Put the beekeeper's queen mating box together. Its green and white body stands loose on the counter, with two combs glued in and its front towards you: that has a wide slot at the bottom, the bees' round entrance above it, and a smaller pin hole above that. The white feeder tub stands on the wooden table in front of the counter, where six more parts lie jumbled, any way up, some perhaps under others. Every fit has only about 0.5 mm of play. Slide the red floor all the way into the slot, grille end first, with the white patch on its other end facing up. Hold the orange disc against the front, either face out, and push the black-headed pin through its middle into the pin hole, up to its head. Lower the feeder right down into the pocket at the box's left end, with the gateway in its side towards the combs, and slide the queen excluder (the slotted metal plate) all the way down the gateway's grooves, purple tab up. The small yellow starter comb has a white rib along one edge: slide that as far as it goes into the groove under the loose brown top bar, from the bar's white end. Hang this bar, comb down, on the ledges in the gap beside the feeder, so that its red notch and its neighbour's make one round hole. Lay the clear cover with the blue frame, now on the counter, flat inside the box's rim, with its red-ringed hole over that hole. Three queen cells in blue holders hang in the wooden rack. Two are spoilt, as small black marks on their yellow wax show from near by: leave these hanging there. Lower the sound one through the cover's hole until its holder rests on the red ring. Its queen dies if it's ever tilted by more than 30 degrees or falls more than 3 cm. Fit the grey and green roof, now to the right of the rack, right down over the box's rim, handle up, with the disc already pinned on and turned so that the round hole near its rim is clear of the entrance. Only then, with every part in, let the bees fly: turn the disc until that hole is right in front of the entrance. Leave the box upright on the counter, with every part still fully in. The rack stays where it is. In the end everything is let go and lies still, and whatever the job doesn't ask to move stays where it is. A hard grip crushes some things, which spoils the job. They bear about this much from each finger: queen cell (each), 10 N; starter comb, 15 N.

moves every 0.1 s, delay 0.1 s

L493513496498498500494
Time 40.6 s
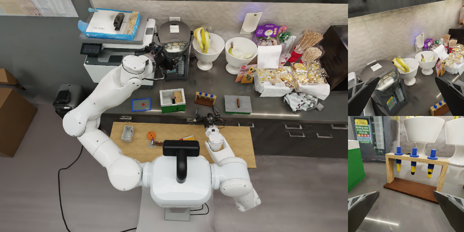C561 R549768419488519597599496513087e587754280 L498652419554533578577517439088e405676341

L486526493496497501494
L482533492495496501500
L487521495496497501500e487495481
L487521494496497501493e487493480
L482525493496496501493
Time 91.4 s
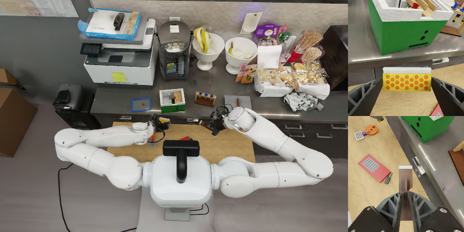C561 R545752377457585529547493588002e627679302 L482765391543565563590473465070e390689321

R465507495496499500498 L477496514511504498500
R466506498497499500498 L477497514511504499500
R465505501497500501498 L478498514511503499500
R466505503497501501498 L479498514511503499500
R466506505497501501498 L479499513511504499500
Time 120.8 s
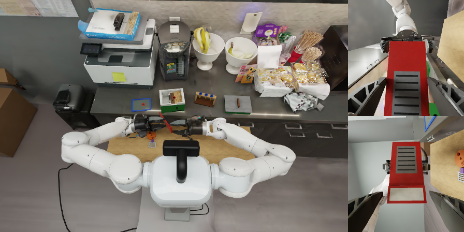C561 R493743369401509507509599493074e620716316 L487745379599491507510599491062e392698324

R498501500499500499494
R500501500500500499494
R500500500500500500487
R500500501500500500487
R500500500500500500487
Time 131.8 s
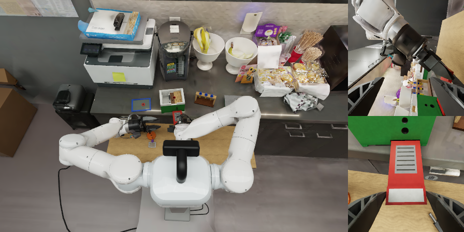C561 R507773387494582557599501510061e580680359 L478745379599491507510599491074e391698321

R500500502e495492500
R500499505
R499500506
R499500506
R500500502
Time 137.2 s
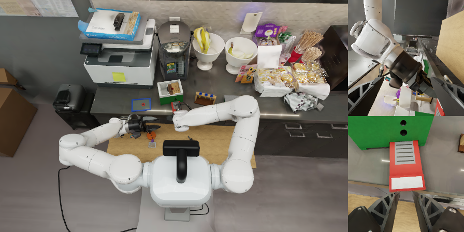C561 R505772405494582556599500510016e579680359 L478745379599491507510599491074e391698321

R498500507
R498500506
R499500503
hold
hold
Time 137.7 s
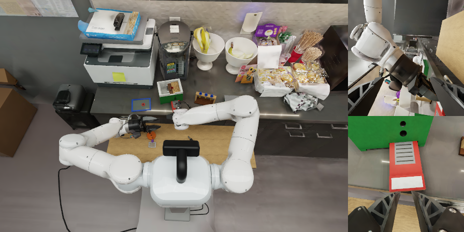C561 R505772407494582557600500510016e579680360 L478745379599491507510599491074e391698321

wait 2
R498500508500499500500
R497500516501498500500
R498499520501498500500
R499500519500498500500
R499501519500498500500
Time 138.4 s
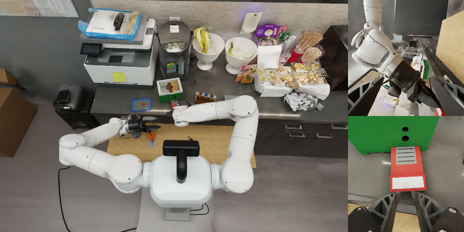C561 R504771413492582557599500513016e578680360 L478745379599491507510599491074e391698321

R499501519
R500501511
R500501509500499500500e501506500
R498502510e501507500
R500501511500499500500
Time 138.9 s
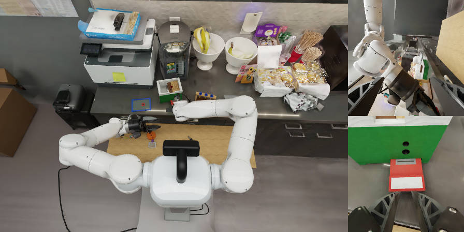C561 R503771420490582557599500516016e577681360 L478745379599491507510599491074e391698321

R501501507
R500502505
R499502505499499500500
R500502506
R500501507500499500500
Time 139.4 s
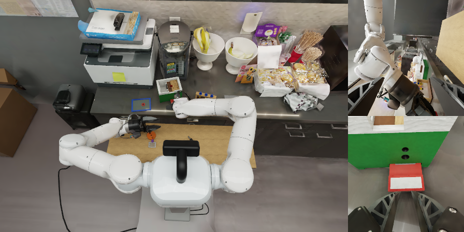C561 R503771425489582557598501517016e577682360 L478745379599491507510599491074e391698321

R500502506
R500502503
R501502500
R501502499
R501502499
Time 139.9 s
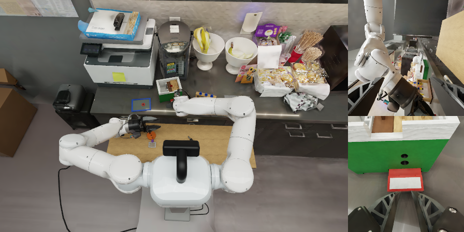C561 R503771427489582557598501518016e576683361 L478745379599491507510599491074e391698321

R501502499
R501502499
R501502499
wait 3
R499501502
R498500506500499500500
R498500508
R499499508500499500500
R498499508
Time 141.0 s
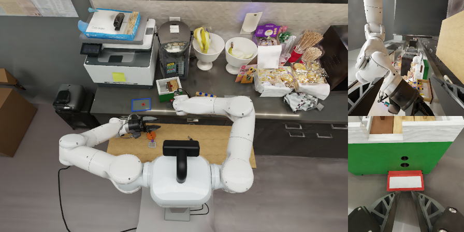C561 R502772429488582556598501520016e575683361 L478745379599491507510599491074e391698321

R499499507
R499499503
hold
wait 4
R499489486
R499480471
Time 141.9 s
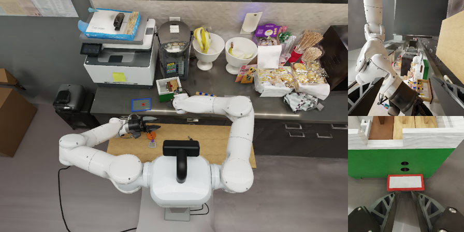C561 R502771428489582556598500520016e575683361 L478745379599491507510599491074e391698321

R498483479
R498493493
R501498500
R501498501
R501498501
R501498501
R501499501
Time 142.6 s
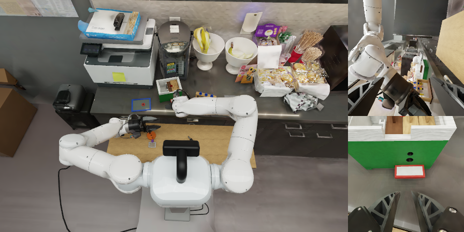C561 R502767423488582556598500520016e577679360 L478745379599491507510599491074e391698321

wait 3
R499478508498499499500
R499456515495499498500
R497442526496501499500
R496445527495501499500e488487500
R495466532496500499500e481500504
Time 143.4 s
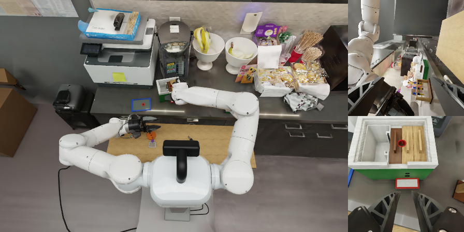C561 R502751428490587549598499521016e575673359 L478745379599491507510599491074e391698321

R492486534497501500500
R495500528496501500500
R497500518
R499502516
R496504514498500499500
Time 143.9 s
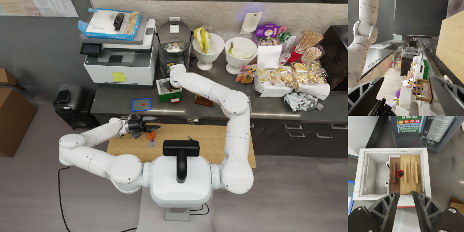C561 R500744442491589545598500521016e565674361 L478745379599491507510599491074e391698321

R497505513
R498504511
R500505509
R499504508499500499500
R499504507
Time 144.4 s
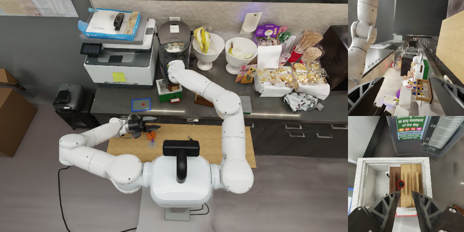C561 R498744448491590543598500520016e558676362 L478745379599491507510599491074e391698321

R499504507
R500505507498500500500
R499504504
R501503502
R500503500
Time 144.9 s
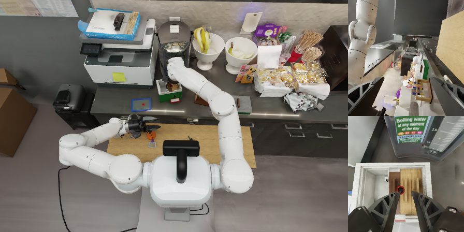C561 R498745451491591541598500520016e554678362 L478745379599491507510599491074e391698321

R500503499
R500503499
R500503499
R500502499
hold
hold
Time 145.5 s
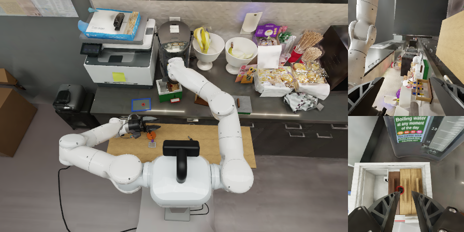C561 R498746451491591541598500520016e553678362 L478745379599491507510599491074e391698321

hold
R499508500
R499513499
R500515499
R501507500
R501506500
R501506501
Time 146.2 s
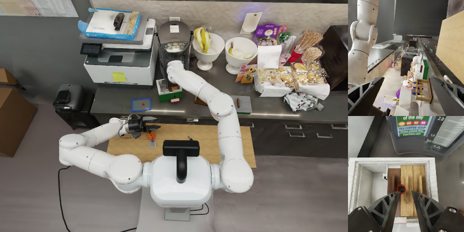C561 R497751450491591541598500521016e553681363 L478745379599491507510599491074e391698321

R501508501
R501505501
R501502501501500500484
R501500500501500500484
R503500501500501499489e499496499
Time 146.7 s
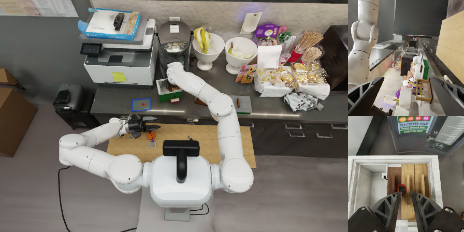C561 R497753450491590542598500521011e553681363 L478745379599491507510599491074e391698321

R503500501500501499489e497496499
R503500501500500499489
R503498501
R502496501
R502494501
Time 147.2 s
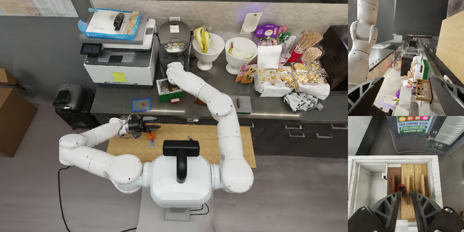C561 R497753450491591541598500521011e553681363 L478745379599491507510599491074e391698321

R501492501
R501493502
R498494502
R497494502
R497494502
R497494502
R497494502
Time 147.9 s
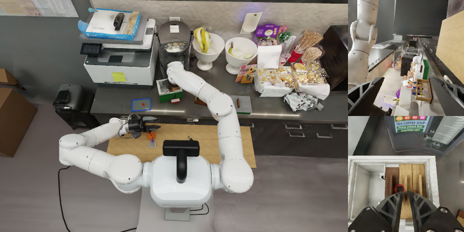C561 R498752450492591540598499521003e553680363 L478745379599491507510599491074e391698321

R498495502
R500496502
R500498501
hold
hold
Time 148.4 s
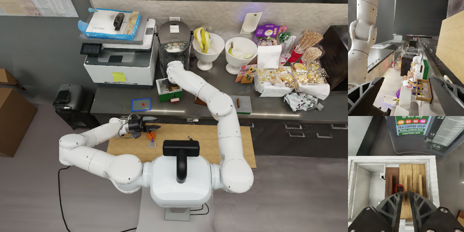C561 R498751450492591541598499521003e554679363 L478745379599491507510599491074e391698321

hold
R502498492500501500497
R504497483500503500497
R504497477500503500497
R502498476500502500497
R502499474500502500497
R503500474500503500497
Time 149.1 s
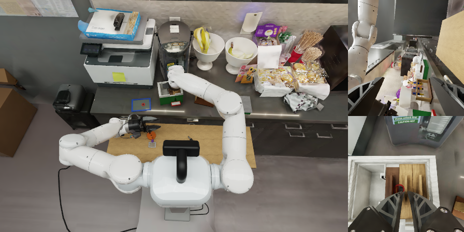C561 R500750441494591542599499515003e561676362 L478745379599491507510599491074e391698321

R501499484e514505500
R501499486e513509500
R501501484499502501497
R501503483
R500501488
